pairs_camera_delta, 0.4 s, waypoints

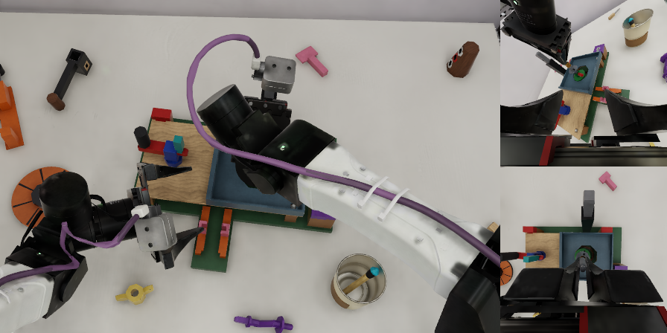R 12 -39 809, 3 -37 93, 99 14 2, 12. L -90 51 779, 92 -21 32, 19 98 9, 91. Camera 863, 4 -44 -90

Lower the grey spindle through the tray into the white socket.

R: position x=+7 y=+15 z=+20 rotation rx=-2.3 ry=+2.3 rz=-1.0 grip=-12 | L: position x=+0 y=+0 z=+0 grip=-1
